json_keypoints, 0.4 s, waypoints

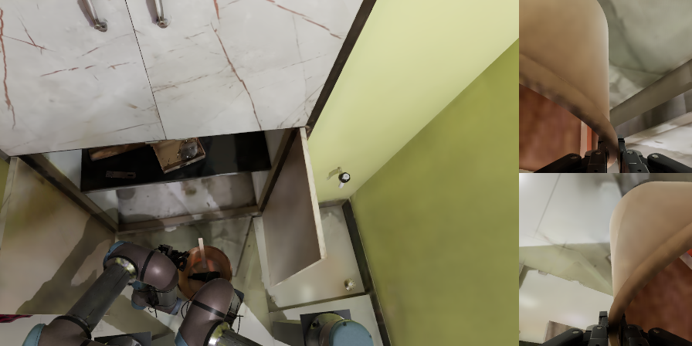R 196 5 139, 43 -41 -81, 79 60 11, 13. L 400 170 141, 41 -61 -68, 75 65 -12, 13. Camera 102 25 1999, 35 -13 -93, -10 -99 10
{"right": {"points": [144.7, 55.0, 235.8, 182.8, -4.4, 137.4, 208.7, 15.1, 141.0]}, "left": {"points": [351.4, 242.6, 223.0, 412.7, 180.6, 138.9, 387.9, 159.4, 143.0]}}

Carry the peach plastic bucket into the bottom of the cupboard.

{"right": {"points": [206.4, 53.4, 286.4, 254.6, 1.8, 188.9, 269.4, 15.2, 191.2]}, "left": {"points": [396.2, 257.0, 273.2, 457.9, 195.3, 190.2, 444.0, 181.2, 192.7]}}
